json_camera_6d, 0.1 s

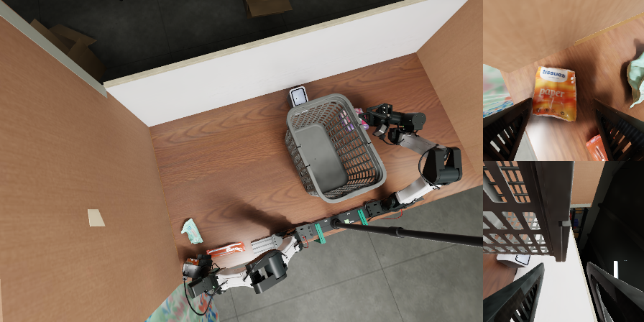R 543 -211 988, -99 -16 -5, 8 -22 -97, 57. L -215 500 1083, -54 4 84, 19 -97 17, 85. Camera 1190, 0 -22 -97
{"right": {"position": [0.543, -0.211, 0.988], "rotation": [-0.141, 0.963, -0.230, 0.083, -0.220, -0.972], "gripper": 0.057}, "left": {"position": [-0.215, 0.500, 1.083], "rotation": [-0.817, -0.250, -0.520, 0.191, -0.968, 0.165], "gripper": 0.085}}

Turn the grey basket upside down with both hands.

{"right": {"position": [0.543, -0.211, 0.988], "rotation": [-0.141, 0.963, -0.231, 0.083, -0.221, -0.972], "gripper": 0.058}, "left": {"position": [-0.214, 0.493, 1.059], "rotation": [-0.820, -0.251, -0.514, 0.192, -0.967, 0.166], "gripper": 0.087}}
